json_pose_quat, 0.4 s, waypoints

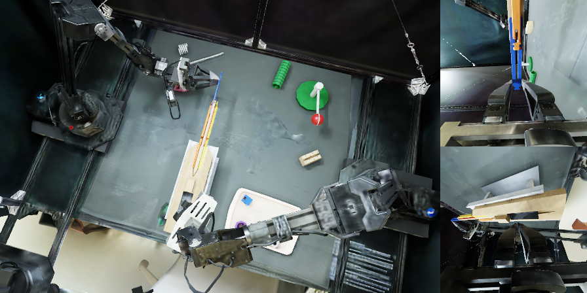R -187 64 161, 39 34 -86, -89 38 -25, 0. L 208 85 120, 0 -100 0, 2 0 -100, 20. Camera -204 -40 936, 24 7 -97, 26 -97 0
{"right": {"position": [-0.187, 0.064, 0.161], "rotation": [0.266, -0.556, 0.787, 0.029], "gripper": 0.000}, "left": {"position": [0.208, 0.085, 0.120], "rotation": [0.004, 0.006, 0.709, -0.706], "gripper": 0.020}}

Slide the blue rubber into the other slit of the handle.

{"right": {"position": [-0.189, 0.065, 0.161], "rotation": [0.272, -0.563, 0.780, 0.025]}, "left": {"rotation": [0.000, 0.008, 0.706, -0.708], "gripper": 0.000}}
